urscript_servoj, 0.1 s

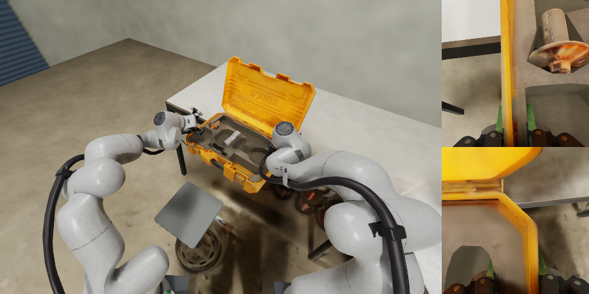R joints 4 2 5 -126 -28 145 67, 610 -261 1123, 36 -22 -91, -58 -81 -3, 41. L joints 45 42 -56 -104 21 166 29, 779 193 1124, 56 -41 -72, -61 -79 -2, 24. Camera -82 38 1938, 67 2 -74, 5 -100 2
servoj([0.0645, 0.0364, 0.0831, -2.2069, -0.4949, 2.5284, 1.1751]) # right
rq_move(141) # right
servoj([0.7776, 0.7308, -0.9846, -1.8154, 0.3590, 2.8930, 0.5037]) # left
rq_move(188) # left

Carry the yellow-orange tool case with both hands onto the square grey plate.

servoj([0.0987, -0.0757, 0.1203, -2.2887, -0.5172, 2.4307, 1.2853]) # right
rq_move(251) # right
servoj([0.9494, 0.7121, -1.1271, -1.9253, 0.3193, 2.8813, 0.5751]) # left
rq_move(254) # left
